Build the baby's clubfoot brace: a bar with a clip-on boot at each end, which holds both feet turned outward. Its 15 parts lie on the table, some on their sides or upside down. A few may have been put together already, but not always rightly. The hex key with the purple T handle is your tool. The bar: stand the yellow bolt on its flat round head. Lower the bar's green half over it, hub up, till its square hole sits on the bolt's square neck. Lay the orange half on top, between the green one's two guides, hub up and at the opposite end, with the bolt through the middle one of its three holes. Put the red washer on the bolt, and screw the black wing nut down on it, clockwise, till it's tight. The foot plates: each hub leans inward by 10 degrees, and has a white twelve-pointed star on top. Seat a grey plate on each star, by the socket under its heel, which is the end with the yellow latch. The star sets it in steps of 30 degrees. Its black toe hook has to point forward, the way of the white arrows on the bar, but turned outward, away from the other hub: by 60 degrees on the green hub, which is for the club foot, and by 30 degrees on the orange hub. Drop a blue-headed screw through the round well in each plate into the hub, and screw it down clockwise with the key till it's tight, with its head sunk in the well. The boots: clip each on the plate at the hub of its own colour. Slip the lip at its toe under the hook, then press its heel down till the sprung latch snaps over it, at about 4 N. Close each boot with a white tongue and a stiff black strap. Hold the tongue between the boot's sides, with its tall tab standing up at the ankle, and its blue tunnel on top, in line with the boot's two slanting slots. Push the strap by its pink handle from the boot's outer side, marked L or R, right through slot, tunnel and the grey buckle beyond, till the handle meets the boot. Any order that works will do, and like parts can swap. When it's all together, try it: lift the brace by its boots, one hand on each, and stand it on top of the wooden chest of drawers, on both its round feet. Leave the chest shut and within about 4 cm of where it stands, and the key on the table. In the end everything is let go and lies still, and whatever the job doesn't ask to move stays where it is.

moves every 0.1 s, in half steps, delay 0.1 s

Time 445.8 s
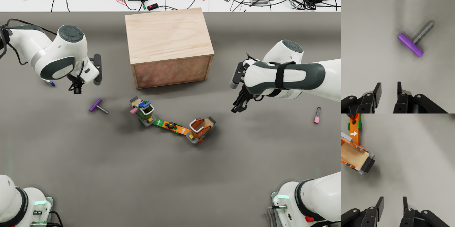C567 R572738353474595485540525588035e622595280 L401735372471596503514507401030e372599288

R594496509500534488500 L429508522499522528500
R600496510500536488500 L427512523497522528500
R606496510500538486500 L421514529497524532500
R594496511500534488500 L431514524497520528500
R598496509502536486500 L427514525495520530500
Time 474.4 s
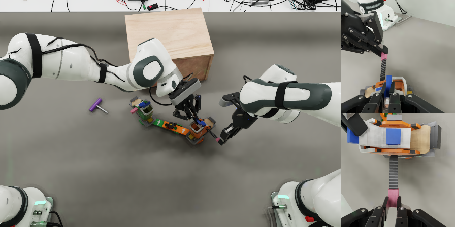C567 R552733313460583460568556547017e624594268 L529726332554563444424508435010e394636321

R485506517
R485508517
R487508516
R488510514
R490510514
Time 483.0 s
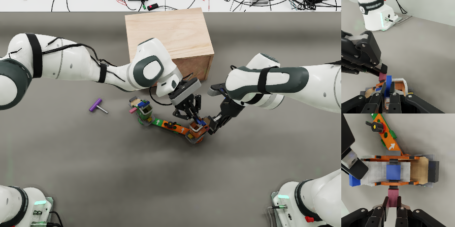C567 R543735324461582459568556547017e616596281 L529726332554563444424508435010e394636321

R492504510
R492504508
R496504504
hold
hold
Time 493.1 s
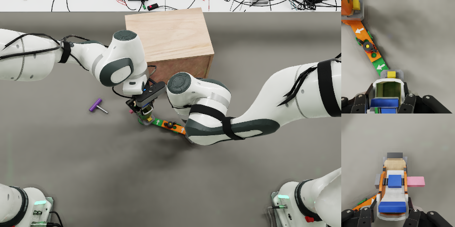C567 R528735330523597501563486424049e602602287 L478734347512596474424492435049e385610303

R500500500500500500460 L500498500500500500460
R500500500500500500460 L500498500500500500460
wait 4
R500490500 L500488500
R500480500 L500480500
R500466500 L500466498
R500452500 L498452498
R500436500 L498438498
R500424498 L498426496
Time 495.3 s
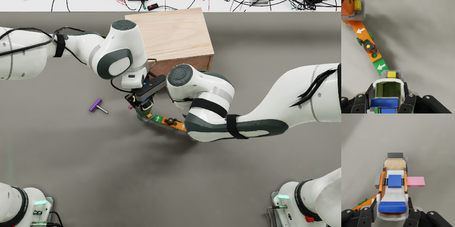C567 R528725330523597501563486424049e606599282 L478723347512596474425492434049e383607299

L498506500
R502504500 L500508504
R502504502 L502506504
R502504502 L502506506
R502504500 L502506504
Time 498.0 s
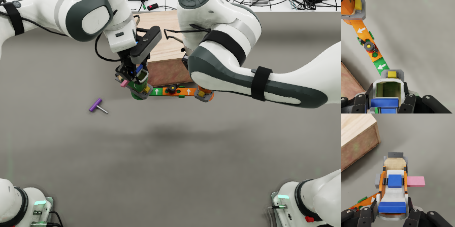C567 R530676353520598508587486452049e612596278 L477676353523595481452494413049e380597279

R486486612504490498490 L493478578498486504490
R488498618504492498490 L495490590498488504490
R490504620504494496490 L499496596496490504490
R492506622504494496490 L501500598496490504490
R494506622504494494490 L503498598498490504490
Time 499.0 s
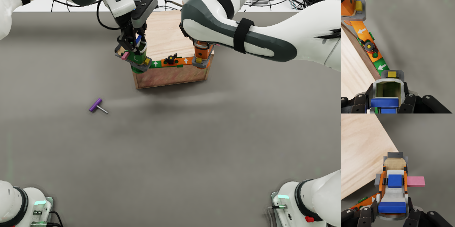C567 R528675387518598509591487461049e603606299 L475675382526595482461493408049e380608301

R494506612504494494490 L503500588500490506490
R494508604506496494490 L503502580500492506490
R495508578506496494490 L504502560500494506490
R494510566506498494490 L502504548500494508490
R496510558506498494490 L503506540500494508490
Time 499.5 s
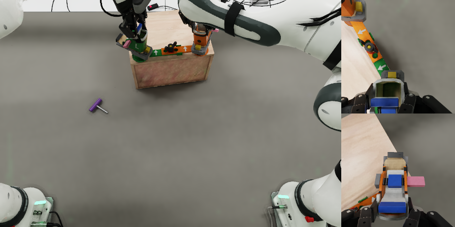C567 R528677401518598509592487464049e598614308 L475677394527595482464493407049e383616310

R496512548508498494490 L503508532502494508490
R497516542508498494490 L503512526502494508490
R497518536508500494490 L503514520502496508490
R495520532508500494490 L501514518502496508490
R495514530508500494490 L501510516504496508490
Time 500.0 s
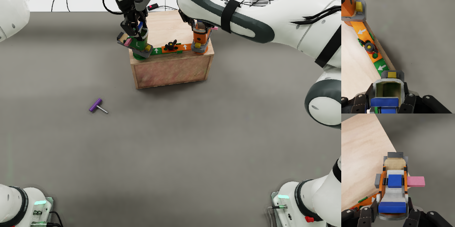C567 R528680404518598508593486465049e597617311 L476680397527594481464492407049e385620313

R493512530510500496490 L499510516504496508490
R493512530510498496490 L499510516504496508490
R495512530510498496490 L501510516504496508490
R495514530510500496490 L501512516504496506490
R497514528510500496490 L502512514506496506490
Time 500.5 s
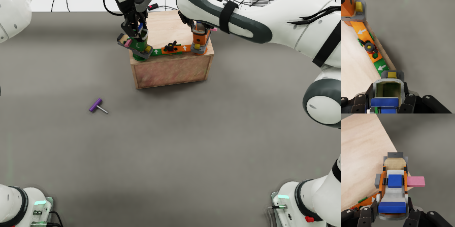C567 R528682405518598507593486465049e596618312 L475681397527594481464491407049e385621314

R497516528510500496490 L502512514506496506490
R497512526510500496490 L502510514506496506490
R495510524510500496490 L502508512506496506490
R495508524510500496490 L502506512506496506490
R497508524510500496490 L502506512506496508490
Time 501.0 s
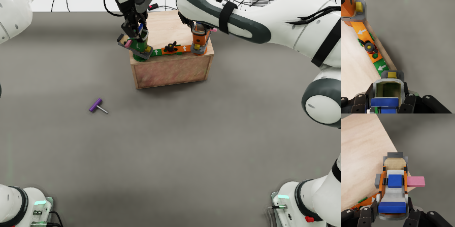C567 R528683405518598507593486465049e596619312 L475682398527594481465491407049e385621314

R497508524510500496490 L502506512506496508490
R497508522510500496490 L502504510504496506490
R497506518508500496490 L502504508502496504490
R496506512506500496490 L500502506
R496504508 L500502506
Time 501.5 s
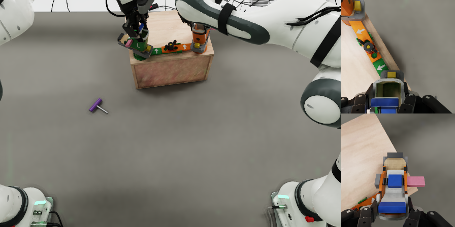C567 R527683408519598511593486465049e595619312 L476683398524596483466492406049e386622314

R498504506
R498504504
R498504504
R498504502
R498504502 L498502496
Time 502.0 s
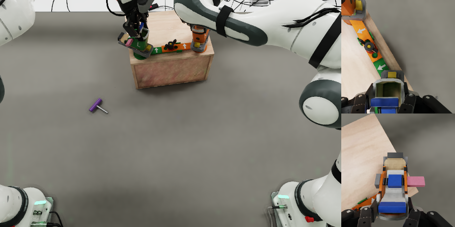C567 R527683408520597512592485465049e595619312 L476683399525596484467492406049e387622315

R498504502 L498502496
R498504502 L498502496
R498504502 L498502496
R498504502 L498502496
L498502496
L498502496
hold
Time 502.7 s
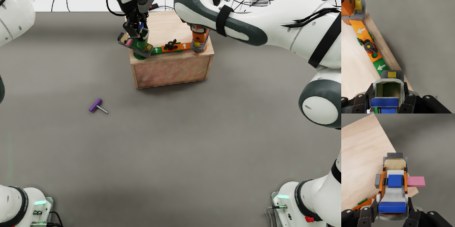C567 R527683408520597512592486464049e595619312 L476683399525596483467492406049e387622315

hold
R498504500500500500525 L500502496500502502525
R498504498500500500525 L500502496500502502525
R498502498500500500525 L500502496500502500525
R500502498500500500518 L500500498500500500521
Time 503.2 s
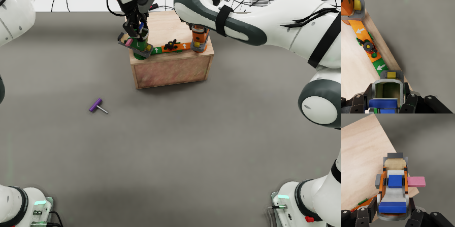C567 R527685409520597512592486464067e595620313 L476683399524596483466492406066e387622315

R502492496500500500506 L498500502500500500508
R504484494
R504484494
R506486492
R506492490
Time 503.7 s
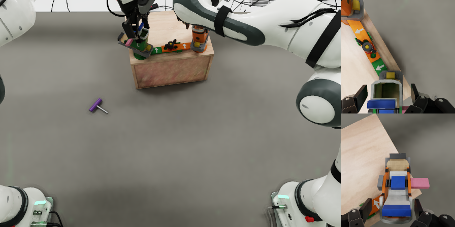C567 R526684410519597512592487464073e594620313 L476683399524596483466492406074e387622315

R508494490
R508496490
R508498490
R504488490 L496486504
R500476490 L494474506
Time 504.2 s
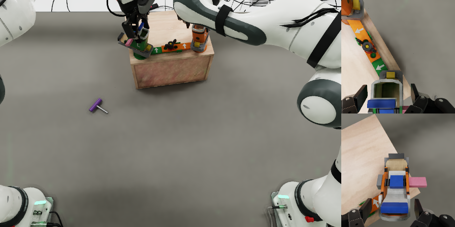C567 R527683409520597512592486464073e594620312 L475683399524596483466492406074e387622315

R496464492 L492462508
R490456494 L492456508
R486450498 L492452510
R484448499 L496450510
R484446501 L496448510
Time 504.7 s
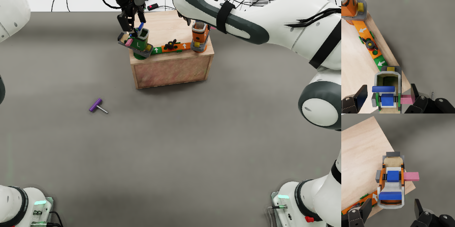C567 R527675406520597512592485463073e594619311 L472674400524596483467491406074e387623315

R482448501 L496448510
R492456492 L488454496
R503466484 L481460483
R521480465 L468472457
R540486443 L452478430
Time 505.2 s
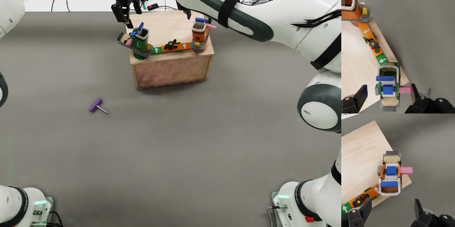C567 R526665403520597512592486463073e594617308 L469666401524596484467492406074e386621313

R542492441 L453482424
R551496430 L445490412
R555502424 L443496404
R553508426498500506500 L447502406
R555508422498500506500 L443506404
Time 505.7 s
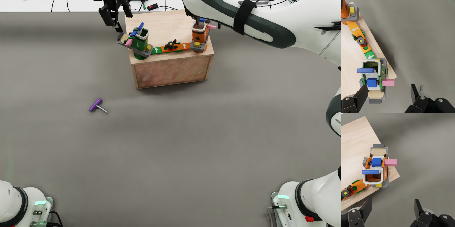C567 R535662392522597513592483464073e602607298 L461662389524596483466491406074e378609303

R553508422498500506500 L443506406
R547508428498500508500 L445508412
R532508447500500508500 L458508432
R526508457500500508500 L464508443
R519508465500500508500 L472508449
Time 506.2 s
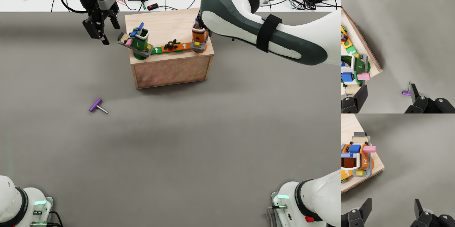C567 R544662380523596513592482465073e611599286 L452661377522596482465490407074e375599288

R513508468498500508500 L478508455502498494500
R511506472498500510500 L479506461502498494500
R507504478498500510500 L481504465502496494500
R505504482500500510500 L481504469502496494500
R503504484500500510500 L483502471504496494500
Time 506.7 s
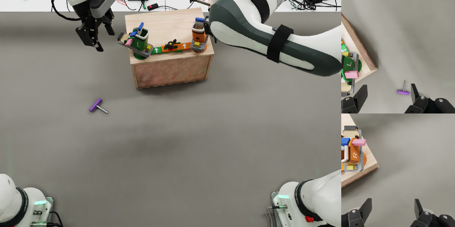C567 R548662374524596513592482464073e615596280 L449662371522596482465490407074e375596280

R503504484498500510500 L483502473504496494500
R503502484498500510500 L483502473504496494500
R500502490498500510500 L485502477502496494500
R496502496500500508500 L489502484502496494500
R492502500500498508500 L492502488502496494500
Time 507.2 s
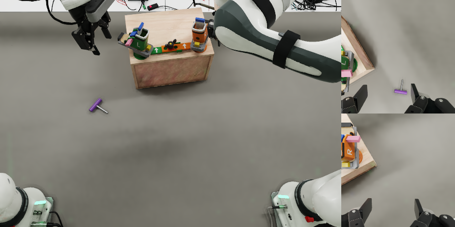C567 R550662372524596512592482464073e617595277 L447662368521596482465490407074e376595275

R490502502498498510500 L496502490502496494500
R488502504498498510500 L496502492502496494500
R488502504498498510500 L496502492502496494500
R492502504500498506500 L496502492502496494500
R496500502 L496502492
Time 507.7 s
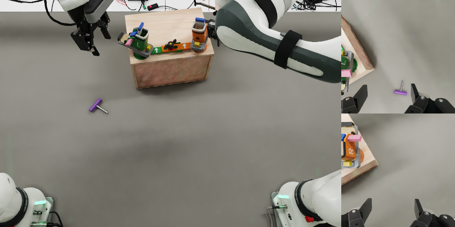C567 R549662372521597512592485464073e617595276 L447662368524596483466491406074e376594273

L496502494
hold
hold
L504500502
L504500504
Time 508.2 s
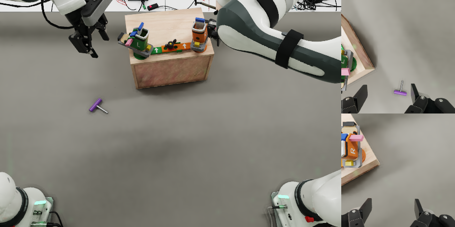C567 R549662372520597512592486465073e617595276 L446662367524596484467493406074e376594270

L504500504
L504500504
L504500504
L504500504
L504500504
L504500504
L504500504
L504500504
L504498504
L504498502
L504498500
hold
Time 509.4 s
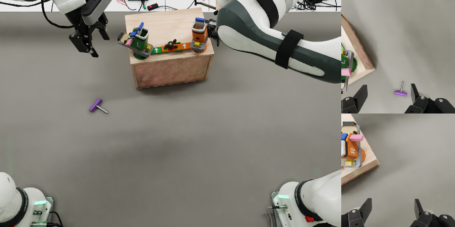C567 R549662372520597512592486465073e617595276 L446662368525596484467493406074e376594271

hold
hold
hold
hold
hold
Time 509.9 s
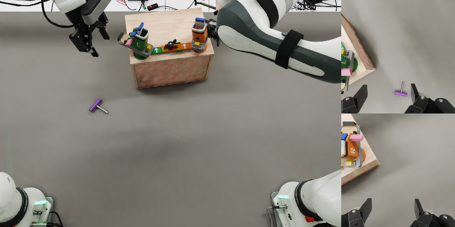C567 R549662372520597512592486465073e617595276 L446662368525595484467493406074e376594271

done
